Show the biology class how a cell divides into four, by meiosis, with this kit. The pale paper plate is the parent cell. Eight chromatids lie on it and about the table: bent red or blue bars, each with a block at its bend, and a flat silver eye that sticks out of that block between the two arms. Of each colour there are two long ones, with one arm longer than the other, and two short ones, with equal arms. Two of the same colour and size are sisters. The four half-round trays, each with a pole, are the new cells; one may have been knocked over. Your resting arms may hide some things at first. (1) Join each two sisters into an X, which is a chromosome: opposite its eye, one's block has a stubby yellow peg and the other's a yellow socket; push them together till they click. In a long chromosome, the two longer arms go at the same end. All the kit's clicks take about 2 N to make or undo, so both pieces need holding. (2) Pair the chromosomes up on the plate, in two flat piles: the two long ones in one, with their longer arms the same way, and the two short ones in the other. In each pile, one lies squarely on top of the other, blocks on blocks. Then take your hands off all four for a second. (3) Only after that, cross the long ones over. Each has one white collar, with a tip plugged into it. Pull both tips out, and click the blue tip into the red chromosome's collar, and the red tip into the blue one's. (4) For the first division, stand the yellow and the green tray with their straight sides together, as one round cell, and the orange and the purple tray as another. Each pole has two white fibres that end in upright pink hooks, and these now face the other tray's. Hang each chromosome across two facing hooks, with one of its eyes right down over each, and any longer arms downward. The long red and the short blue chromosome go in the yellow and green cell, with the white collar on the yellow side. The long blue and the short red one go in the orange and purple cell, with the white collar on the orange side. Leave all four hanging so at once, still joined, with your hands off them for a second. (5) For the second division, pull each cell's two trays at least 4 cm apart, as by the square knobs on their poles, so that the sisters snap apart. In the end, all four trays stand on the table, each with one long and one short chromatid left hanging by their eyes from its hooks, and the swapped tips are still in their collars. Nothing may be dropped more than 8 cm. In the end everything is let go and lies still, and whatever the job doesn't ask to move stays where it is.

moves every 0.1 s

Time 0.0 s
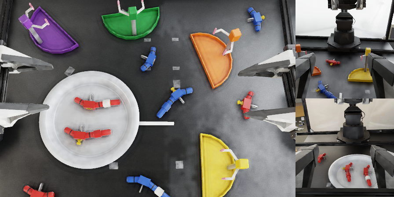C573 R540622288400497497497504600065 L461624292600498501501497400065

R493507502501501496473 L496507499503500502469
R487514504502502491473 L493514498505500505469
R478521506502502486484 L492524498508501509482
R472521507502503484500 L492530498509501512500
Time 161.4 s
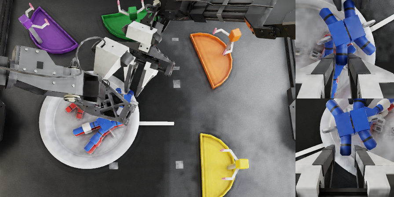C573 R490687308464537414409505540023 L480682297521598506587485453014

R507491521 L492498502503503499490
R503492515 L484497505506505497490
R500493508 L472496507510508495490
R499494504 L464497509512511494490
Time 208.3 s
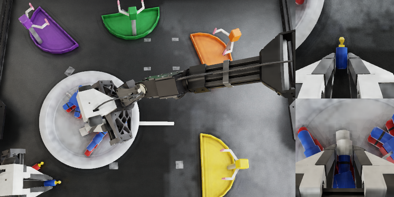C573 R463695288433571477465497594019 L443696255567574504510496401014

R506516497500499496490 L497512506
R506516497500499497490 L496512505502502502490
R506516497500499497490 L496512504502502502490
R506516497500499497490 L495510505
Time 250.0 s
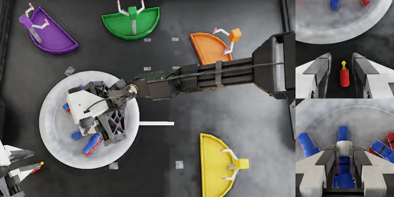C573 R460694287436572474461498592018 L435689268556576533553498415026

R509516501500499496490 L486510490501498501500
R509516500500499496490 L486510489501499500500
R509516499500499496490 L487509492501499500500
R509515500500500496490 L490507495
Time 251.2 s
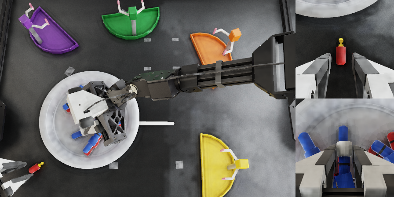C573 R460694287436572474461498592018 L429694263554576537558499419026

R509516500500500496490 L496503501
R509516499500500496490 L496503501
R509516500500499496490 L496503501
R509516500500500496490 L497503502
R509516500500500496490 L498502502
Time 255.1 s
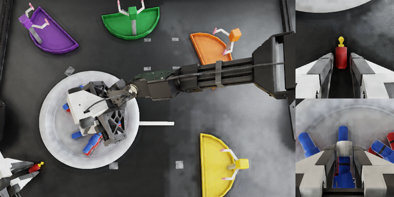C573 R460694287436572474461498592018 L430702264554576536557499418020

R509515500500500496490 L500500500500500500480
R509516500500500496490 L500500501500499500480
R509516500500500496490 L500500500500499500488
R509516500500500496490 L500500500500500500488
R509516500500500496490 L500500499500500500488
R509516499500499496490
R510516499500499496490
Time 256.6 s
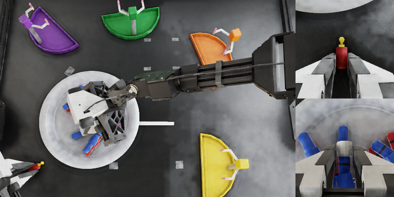C573 R460694287436572474461498592018 L430701264553576537558499418014

R509515500500500496490 L500484500
R509516500500499496490 L506472505499503500490
R509516499500499496490 L512466510499506500490
R509515500500500496490 L521474519499507499490
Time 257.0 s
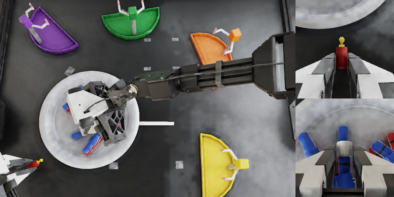C573 R460694287436572474461498592018 L432693266555576534553500415014

R509515500500500496490 L525485527499506499490
R509515500500500496490 L527492528499507500490
R509516500500499496490 L527498526499508500490
R510516499500499496490 L525502523499507499490
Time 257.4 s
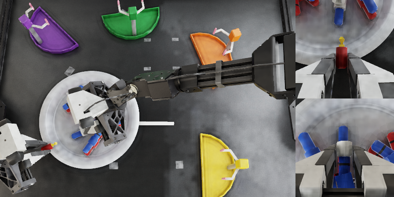C573 R460694287436572474461498592018 L441691276557577530547499412014

R509516500500500496490 L521504519500507499490
R509516500500500496490 L513501510500505499490
R509516500500500496490 L510504506500505500490
R509515500500500496490 L509507504500505500490
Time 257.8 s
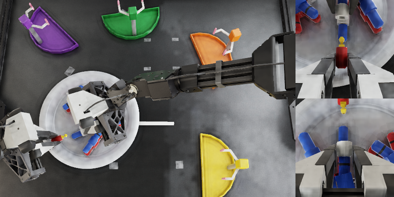C573 R460694287436572474460498592018 L446692281559576527543499410014

R509516499500500496490 L509509506500504500490
R509515501500500496490 L508507505500504500490
R510517500500500495490 L505505503
R509515499499500496490 L505503502
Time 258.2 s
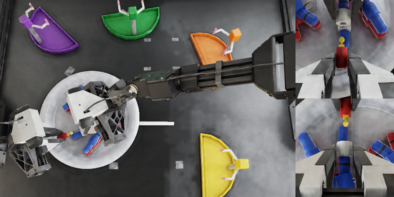C573 R460694287436572474461498592018 L448694283559576525540499408014

R509515500500500496490 L507502502
R509516500500499496490 L508502503
R510516500500499496490 L509502502
R509515500500500496490 L509500500
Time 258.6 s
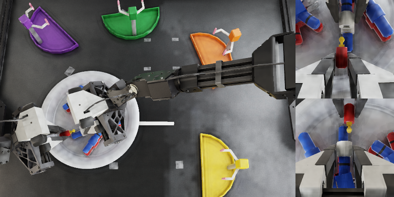C573 R460694287436572474461498592018 L450696285559577526540500408014

R509516500500500496490 L508498498
R509516500500499496490 L505498497
R510517499500499495490 L505498496
R509515500500500496490 L505498496
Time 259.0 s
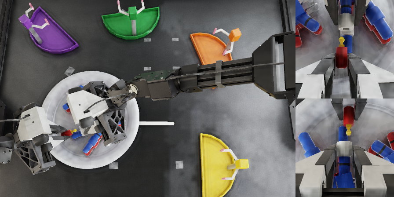C573 R460694287436572474461498592018 L450696285559577525539500408014

R509515500500500496490 L504498497
R508515500500499496490 L502499498
R509515500500499496490
R509515500500499496490
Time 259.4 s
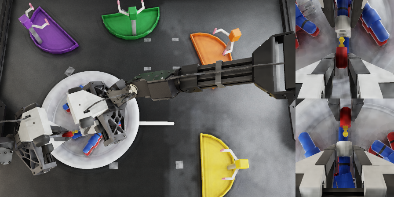C573 R460694287436572474461498592018 L451695284559577525539499408014

R509515499500500496490
R509516499500500496490
R509515500500499496490
R509516500500499496490
R509515500500500496490
R509516499500500496490
R509516500500500496490
R510516500500500496490 L503501501
R509515499500499496490 L506502503
R509516501500499496490 L505501503
R510516500500499496490 L503500502
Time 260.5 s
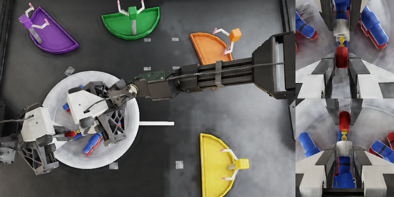C573 R460694287436572474461498592018 L453696284560576524539499408014

R509515499500499496490
R509515499500500496490
R509516499500500496490 L501500502
R509515500500500496490 L502500502
R509516500500500495490 L503499503
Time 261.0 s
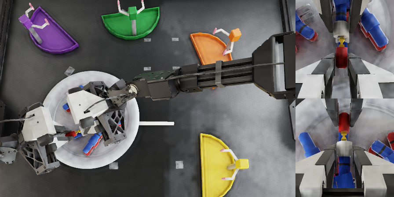C573 R460694287436572474461498592018 L453696284560576525539499408014

R509515501500500496490 L503499503
R509516501500499496490 L504499503
R509516499500499496490 L504499502
R509515499500499496490 L503499502
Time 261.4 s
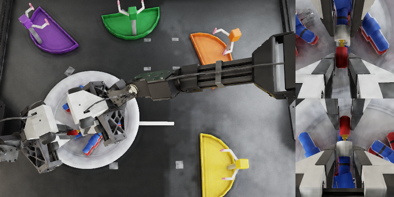C573 R460694287436572474461498592018 L454696285559577525540499408014

R509516499500499496490 L504499502
R509515500500500496490 L506499503
R509516499500499496490 L507499504
R509516500500499496490 L507499503
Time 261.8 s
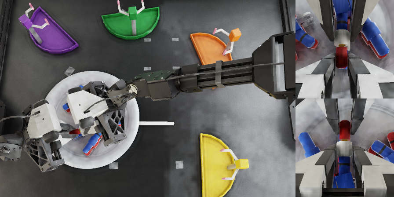C573 R460694287436572474461498592018 L456696286559577524540499408014

R509516500500500496490 L507499503
R509516499500500496490 L504500503
R509515499500500496490 L504499502
R509516501500500496490 L503498502
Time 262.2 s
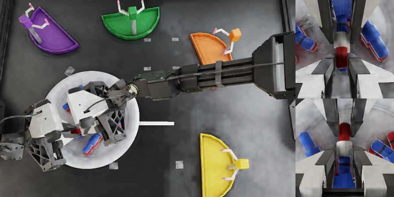C573 R460694287436572474461498592018 L456696286559577524539499408014

R509515500500499496490 L503498502
R509516500500499496490 L503498502
R509516499500499496490 L503498502
R508515499500500496490 L503498501
R509516499500500496490 L503498502
R509515500500500496490 L503499502
R509516500500499496490 L503499502
R509515500500499496490 L503499502
R509516500500500496490 L504498502
R509516499500499496490 L503498502
R508515499500499496490 L503498502
R508513500500499496490 L501499501501499499514
R507513500500500496490 L500498501501499499514
R506510500500500496490 L501498500501500499511
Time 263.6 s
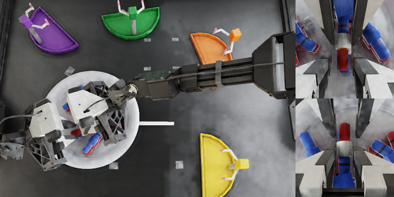C573 R460694287436573474461499592018 L457695286559576525540500408025

R506510499500499496490
R506510499500499497514 L494493496
R505509500500499497509 L488485494
R505509500500500497507 L487472493500499499512
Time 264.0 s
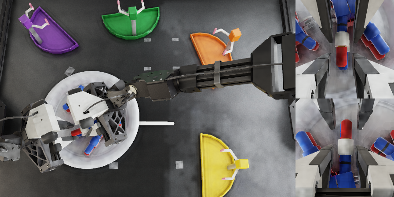C573 R461696287438574474460499592027 L455692285560576526539500408028

R503504500 L485465495500496499512
R502502500 L488470497500495499507
R504499502 L493467497499495498500
R505493502 L496463498500496498500
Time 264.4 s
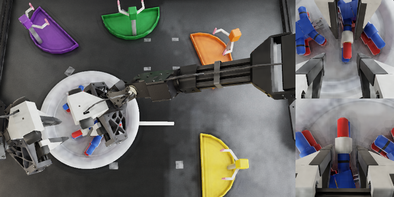C573 R461696287439575474460500592027 L452681285560575530544501410038

R507489502 L498458499500496498500
R505487502 L499469497500497499500
R506482505500500501511 L496472505500497498500
R507476508500501501511 L492470513500497498500
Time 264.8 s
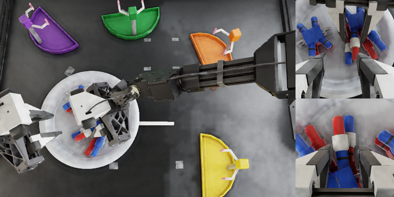C573 R463695287441576473459500591034 L450669286559573533548501412038

R509471512500502501506 L490465518500496497500
R506476511 L494476514500497498500
R509477517 L492484520500497499500
R513478522501502500500 L488487527501497498500
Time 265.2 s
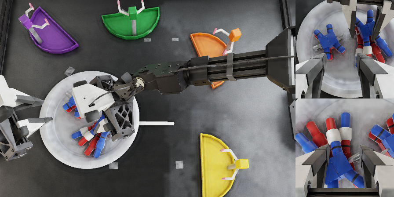C573 R466690290441576474460501592037 L447661293560572535551500414038

R516473528501503500500 L484487535501495498500
R511478523501503500500 L487494526501496499500
R512480523501503500500 L486499527501496500500
R515480525501503500500 L484501530502497500500
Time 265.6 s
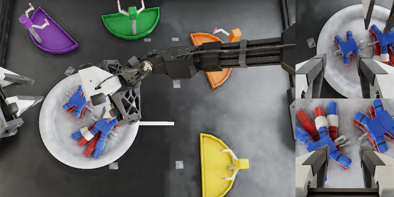C573 R470685297441577476463500593037 L442658303560570539555499417038

R518477530500504500500 L482501536502496499500
R513481524500503501500 L488501524501497499500
R514481526501503500500 L490503521500498499500
R517481527501503499500 L490503521500499500500
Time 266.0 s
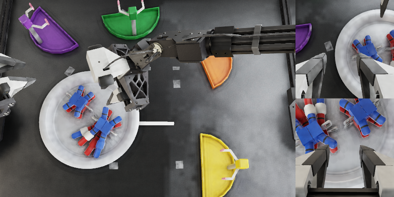C573 R475680306442578478465500594037 L437657313559569542558500418038

R517479529501503500500 L488503524500497499500
R519480534501504500500 L489503521500497499500
R521479536501504499500 L491503518500498499500
R519481532501503499500 L493503516
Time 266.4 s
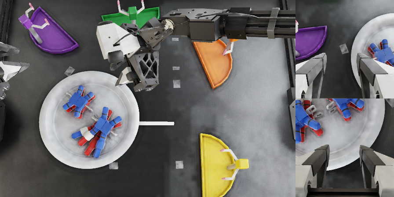C573 R481675316442579481469500595037 L433657321558568545560501420038

R520480533501503500500 L494503514499498499500
R521480533501503499500 L495502513499498498500
R519481531501503499500 L496502512
R520481532501504499500 L496502513499498498500
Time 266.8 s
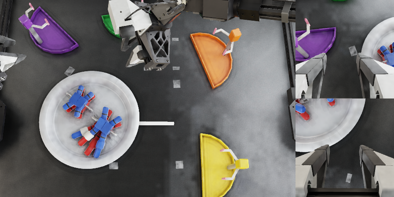C573 R487670326444581483472501596037 L430658325558567547562501421038

R519478533501504500500 L496503513499498498500
R518479532501503500500 L496503512499497498500
R517478534502503500500 L495505513499497499500
R517476536502504500500 L496504514499498499500
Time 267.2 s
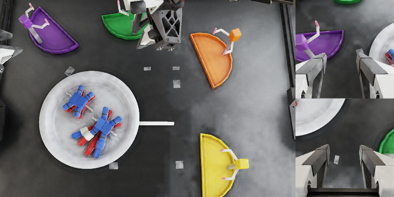C573 R494666337445582485475501597037 L428658330557566548563502422038

R516477533502503501500 L495505514498498498500
R515479535502503501500 L494505516498497498500
R516482538502504500500 L493506518498496497500
R513485534502503500500 L495506515498496497500
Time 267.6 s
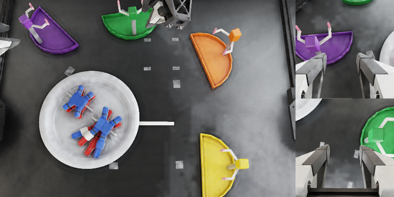C573 R499662348446583488479501598037 L425659335557566550564502423038

R507494532502503500500 L493508520499495497500
R502502529 L492511521499496497500
R499505521501502500500 L492509519499496497500
R497507515 L493511516498495497500
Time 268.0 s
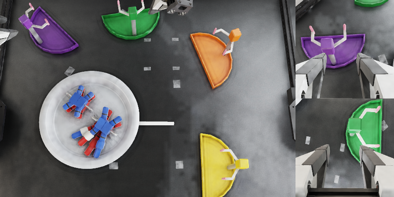C573 R500662356446583490481499598037 L423661342556564552566502425038

R495508510 L496513512498497497500
R494508507500502500500 L496513511498497498500
R494505506 L496512510498496498500
R495503505 L497509506499497498500
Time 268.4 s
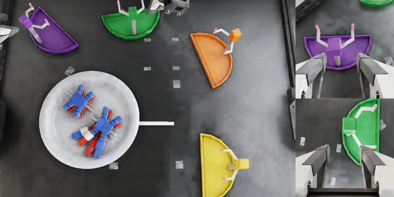C573 R499665357446584490482499598037 L421664345556564553568501426038

R495502503 L498509504499497499500
R495504502 L498510503499497499500
R494503502 L498511502
R493503501 L499512501
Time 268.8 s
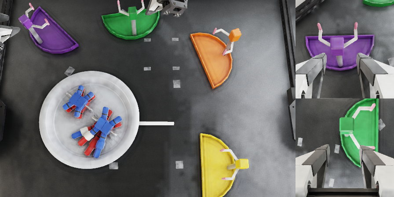C573 R499667358446584491482499598037 L421666346556563554568502427038

R493502501 L499511502498498499500
R494500500 L499508501498497499500
R495499500 L499506500
R496497500 L499504500
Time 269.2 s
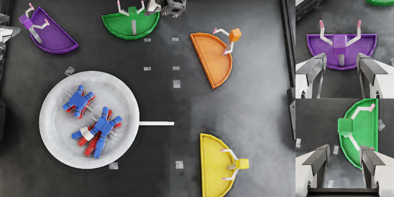C573 R498668358446584491482499598037 L421668347555563555570501428038

R496498500 L500503499
R496498500 L500503499
R496497500 L501504499
R497498499 L500503499
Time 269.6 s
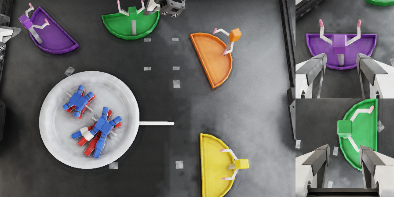C573 R497668358446584491482499598037 L420669346555563555570500429038

R498499500
hold
hold
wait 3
R497502500 L503503504
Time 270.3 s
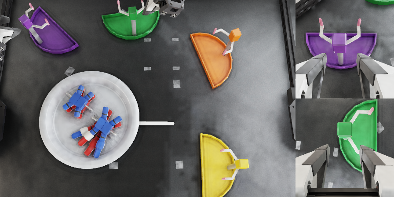C573 R497668358446584491483499598037 L421669346555564554570500429038

R492505499 L506507508500501499500
R489507497500501501500 L507509510
R488508496 L507508511
R492505498 L505503508
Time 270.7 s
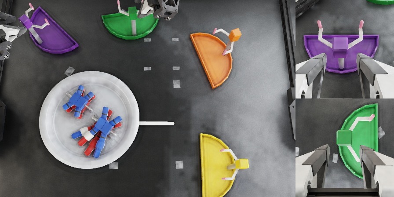C573 R494670358445583492484499599037 L423673349556564553570499428038

R494506499 L505502507
R495507499 L505501508
R495507499 L506501509
R494507498 L507501508
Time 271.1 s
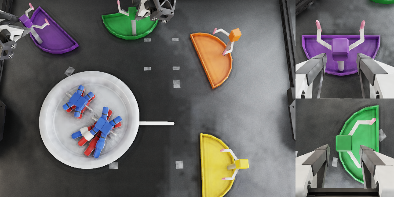C573 R492673358445583492484499599037 L424675350555564553570499428038

R495507498 L507499509
R496504498 L505498507
R497503499 L505496507
R497503499 L505496507
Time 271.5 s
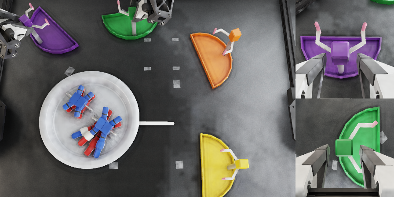C573 R491675357445583492484499599037 L425677352555565553570499429038

R498502499500499500495 L504496506501501499495
R498501499500499500495 L503495505501501499495
L502494505
L501494505
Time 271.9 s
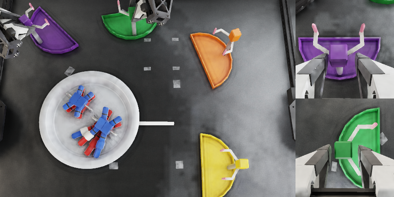C573 R490675357445583492484499599033 L426677352556565552569499428033

L501494504
R500498499 L501493505
R500499499500500500492 L500495504502499499492
R500500499500500500492 L500496503501499499492
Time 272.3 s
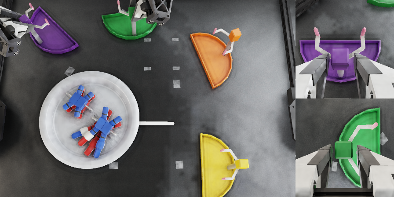C573 R490675357445583491484500599028 L426676353556564552569498428028

R500500499501500500495 L500498501
L500498501
hold
hold
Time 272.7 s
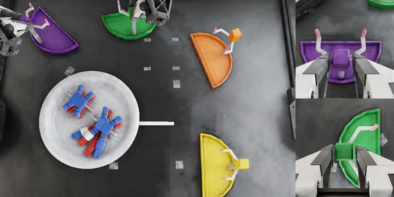C573 R490675357445583492484499599025 L426676353556564553569499428026

R502500500500500500475 L500500500500500500475
R502499500500500500475 L500500500500500500475
R502500500500500500481 L500500500500500500481
R501500500500500500481 L500500500500500500481
R501499499500500500481 L500500500500500500481
hold
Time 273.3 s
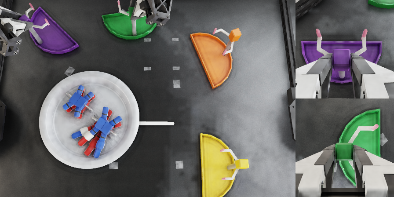C573 R490675357445583492484499599020 L426676353556564553569499428020

hold
hold
hold
R500490500 L500498500
R500481501 L500496499
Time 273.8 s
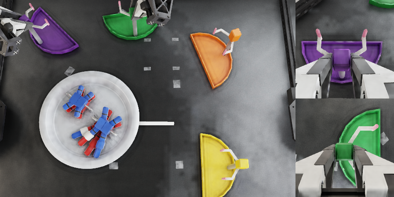C573 R491675356446584491483500599020 L426676353556564553570498428020

R500469493500507501490 L500494500
R499460486501514502490 L501493500
R501466473501518503490 L501493500
R502478462501518502490 L500493500
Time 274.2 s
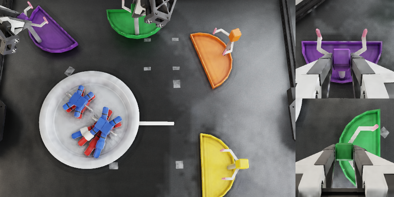C573 R492664351445583501502501600020 L426673353556564553570498429020

R502490470502512501490 L501494500
R502494471502512501490 L501494501
R504496471501516501490 L501493501
R505496468501517501490 L500491500
